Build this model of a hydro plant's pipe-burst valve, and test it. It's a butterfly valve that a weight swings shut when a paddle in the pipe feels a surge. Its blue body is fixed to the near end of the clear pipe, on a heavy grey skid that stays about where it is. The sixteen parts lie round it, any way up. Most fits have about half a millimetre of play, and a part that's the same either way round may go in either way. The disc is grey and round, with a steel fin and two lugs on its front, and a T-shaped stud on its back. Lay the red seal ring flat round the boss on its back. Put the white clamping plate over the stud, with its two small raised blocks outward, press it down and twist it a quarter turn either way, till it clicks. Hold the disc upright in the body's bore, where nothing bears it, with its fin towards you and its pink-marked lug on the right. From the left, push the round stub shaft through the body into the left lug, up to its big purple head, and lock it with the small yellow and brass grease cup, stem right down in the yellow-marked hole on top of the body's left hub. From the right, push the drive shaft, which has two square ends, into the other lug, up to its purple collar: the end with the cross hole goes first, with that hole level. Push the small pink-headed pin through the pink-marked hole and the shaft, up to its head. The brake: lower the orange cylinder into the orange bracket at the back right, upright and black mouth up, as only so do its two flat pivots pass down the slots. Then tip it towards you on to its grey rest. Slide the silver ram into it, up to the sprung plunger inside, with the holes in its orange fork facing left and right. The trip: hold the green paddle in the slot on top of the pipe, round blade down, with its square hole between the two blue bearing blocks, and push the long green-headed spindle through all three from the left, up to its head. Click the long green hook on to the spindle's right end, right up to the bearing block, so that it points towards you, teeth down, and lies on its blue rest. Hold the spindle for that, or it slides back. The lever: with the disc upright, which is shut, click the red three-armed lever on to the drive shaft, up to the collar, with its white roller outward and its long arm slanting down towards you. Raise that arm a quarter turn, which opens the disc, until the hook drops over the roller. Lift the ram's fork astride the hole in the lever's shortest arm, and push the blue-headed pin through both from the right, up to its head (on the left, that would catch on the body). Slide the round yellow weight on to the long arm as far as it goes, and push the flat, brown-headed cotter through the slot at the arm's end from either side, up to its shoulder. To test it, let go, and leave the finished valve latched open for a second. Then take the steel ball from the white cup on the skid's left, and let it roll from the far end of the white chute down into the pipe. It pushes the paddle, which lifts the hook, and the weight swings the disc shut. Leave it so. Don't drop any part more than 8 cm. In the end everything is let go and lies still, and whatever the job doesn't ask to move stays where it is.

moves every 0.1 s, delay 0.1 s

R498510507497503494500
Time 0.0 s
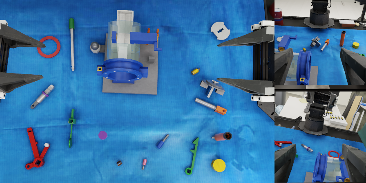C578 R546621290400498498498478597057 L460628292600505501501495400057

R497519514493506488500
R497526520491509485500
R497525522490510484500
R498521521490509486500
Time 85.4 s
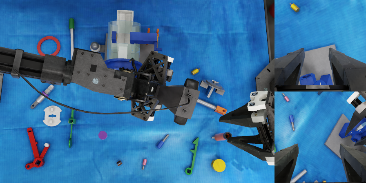C578 R554642259424565498453447571051 L527666288548586517471534410026

R508496494491500493500 L531510506503504493500
R511495494490500492500 L537514508503505493500
R506495494493500494500 L526508506503503495500
R506495494493500494500 L526508507503503495500
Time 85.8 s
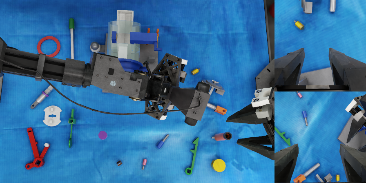C578 R558642259430571493449458575051 L536671289553583517469538413026

R508495494491500493500 L531510506503505494500
R509495494490500492500 L535512507503505493500
R505495494492500494500 L526506506502503494500
R505495494493500494500 L522504506502502494500
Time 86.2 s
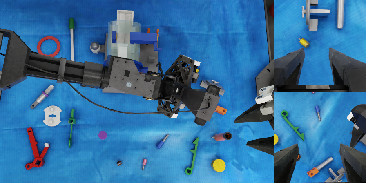C578 R563642258437577485446471579051 L546677291558579517467543416026

R506495494492500494500 L522502504502503495500
R506495494492500494500 L521502504502503495500
R504495495493500495500 L518499505502502495500
R502495495495500496500 L515498504502502496500
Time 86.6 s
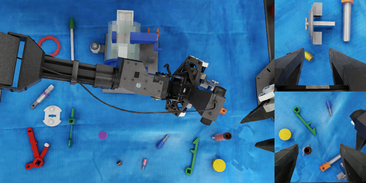C578 R566642258444580479444483581051 L553681292562577517466546418026

R502496494495500496500 L510495503501501497500
R503495494494500496500 L506492502
R503495495494500495500 L504491502
R503495495494500495500 L503491502
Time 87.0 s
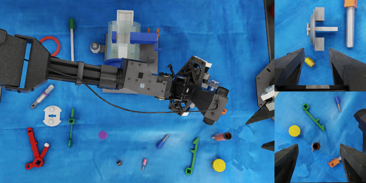C578 R569642257449582474444491582051 L555683293563576518466547419026

R502495495494500495500 L503491501
R501495495495499497500 L502492501
R498495495497500499500 L502492501
R496496496 L501493500
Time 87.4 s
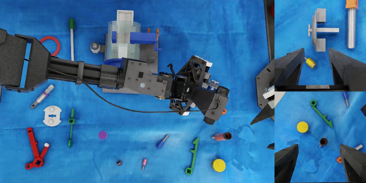C578 R572642257453583469444499583051 L556682293563575518466547419026

R495496496 L501494500
R494497496 L501495500
R494497497 L500496500
R494497496 L500496500
R495497497 L500496500
R496498498 L500496500
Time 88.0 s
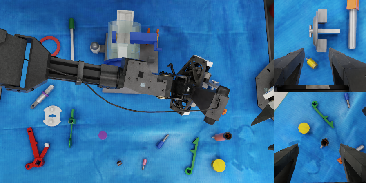C578 R572641256453583469444499583051 L556681293564575518467548419026

R498498499 L500498500
hold
hold
hold
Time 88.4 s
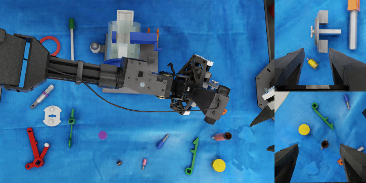C578 R571641256453582469444499583051 L556681293564575518467548419026

L507508502
L513513503501499501500
L513519503
L510525503501499503500
L508525502
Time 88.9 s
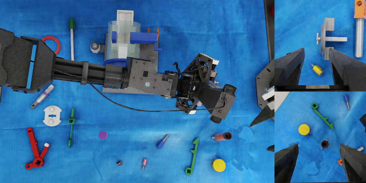C578 R571641256453582469444499583051 L560680294565573519468549419026

L507525503
L505523502
L504522502
L504521501
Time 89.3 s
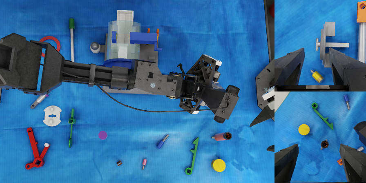C578 R571641256453582469444499583051 L563683295565573519468549419026

L504520501
L503518501
L502519501
L501517500
